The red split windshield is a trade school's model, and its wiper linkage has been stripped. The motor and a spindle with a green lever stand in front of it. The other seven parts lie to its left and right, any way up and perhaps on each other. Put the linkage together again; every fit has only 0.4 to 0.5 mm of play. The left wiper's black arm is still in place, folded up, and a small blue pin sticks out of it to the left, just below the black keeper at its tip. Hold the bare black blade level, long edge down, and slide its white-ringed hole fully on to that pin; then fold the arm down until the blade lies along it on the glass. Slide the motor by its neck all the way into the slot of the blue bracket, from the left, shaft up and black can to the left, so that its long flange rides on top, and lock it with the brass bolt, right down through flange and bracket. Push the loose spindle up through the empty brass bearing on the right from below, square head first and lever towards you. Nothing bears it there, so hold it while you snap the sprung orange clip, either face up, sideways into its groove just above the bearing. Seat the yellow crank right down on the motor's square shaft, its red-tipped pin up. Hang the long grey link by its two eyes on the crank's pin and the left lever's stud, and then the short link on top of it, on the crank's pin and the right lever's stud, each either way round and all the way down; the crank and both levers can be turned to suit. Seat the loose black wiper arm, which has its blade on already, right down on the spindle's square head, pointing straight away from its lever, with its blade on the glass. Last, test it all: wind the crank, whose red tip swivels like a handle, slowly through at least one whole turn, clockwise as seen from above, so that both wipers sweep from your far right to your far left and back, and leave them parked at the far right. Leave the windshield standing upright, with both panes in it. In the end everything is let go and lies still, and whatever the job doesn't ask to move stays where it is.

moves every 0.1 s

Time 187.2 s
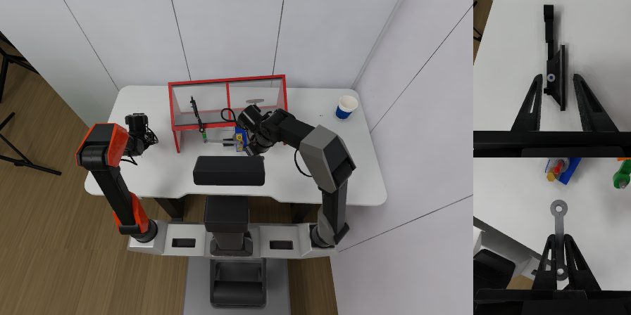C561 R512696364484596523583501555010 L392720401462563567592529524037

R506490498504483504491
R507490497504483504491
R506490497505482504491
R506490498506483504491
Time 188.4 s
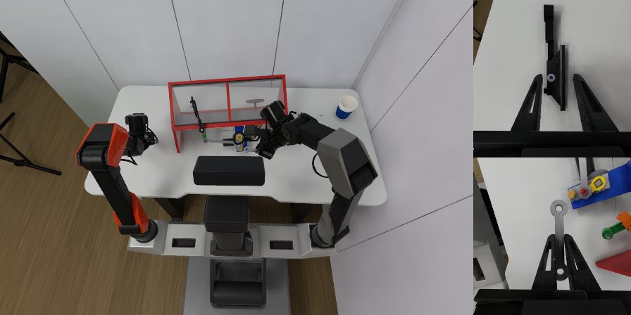C561 R514695367454587520518487597010 L392720401462563567592529524037

R497499508509484503491
R495500509510484504491
R495503510510484503491
R495503510510485503491
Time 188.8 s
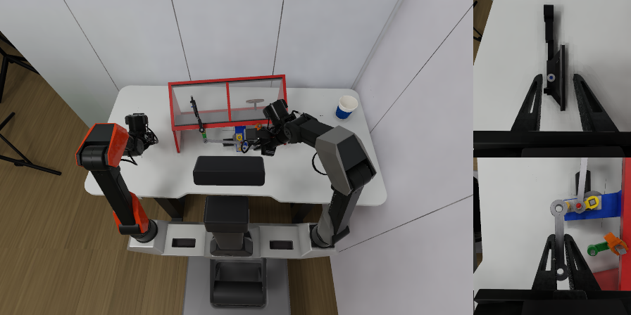C561 R512697371446582519496475597010 L392720401462563567592529524037

R495502511510486503491
R498500506507491502491
R498499505506492502491
R497499505507491503491
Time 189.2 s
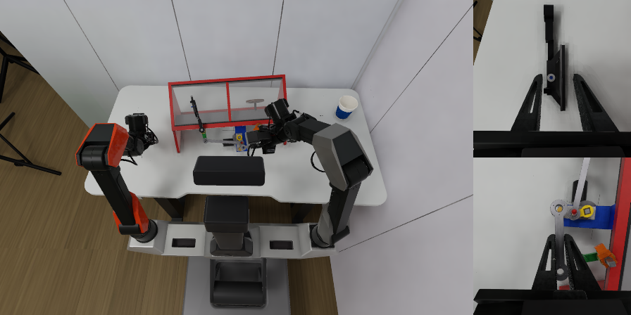C561 R511698375441579518482465592010 L392720401462563567592529524037

R497499506508491503491
R499499503505495501491
R498497503505495501491
R497497504507492502491
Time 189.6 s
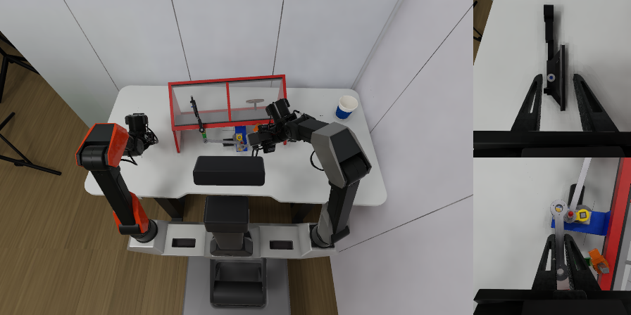C561 R510700377438576518474458587010 L392720401462563567592529524037

R498498505508491503491
R499498504506494502491
R499497502503497501491
R498495499
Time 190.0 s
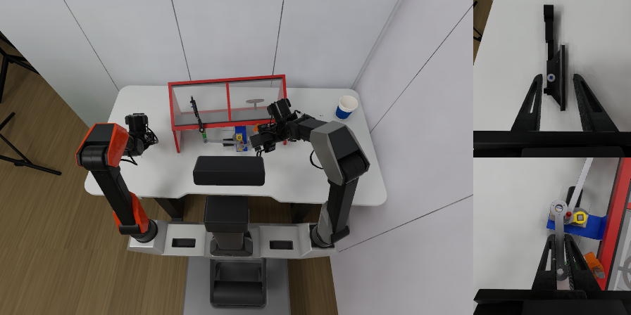C561 R510701378436574518469453583011 L392720401462563567592529524037

R499494499
R499493499
R499493499
R499493499
R499495499
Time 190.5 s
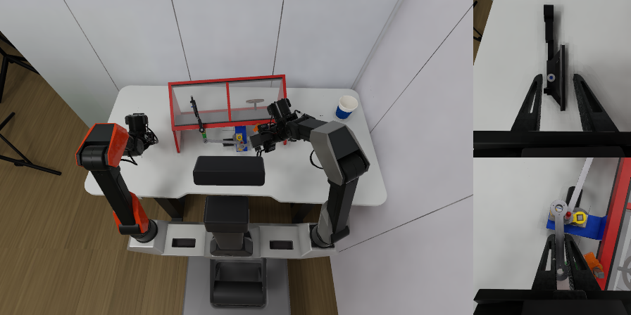C561 R510701378435574518469453583011 L392720401462563567592529524037

R499496499
R499497499
hold
hold
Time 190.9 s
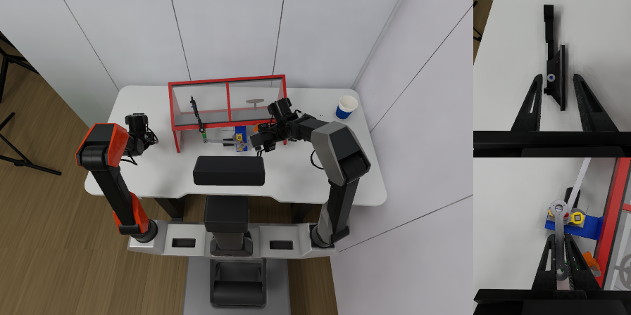C561 R510700378435574519469452582011 L392720401462563567592529524037

hold
hold
R499498504
R499495508501500501491
R498497510
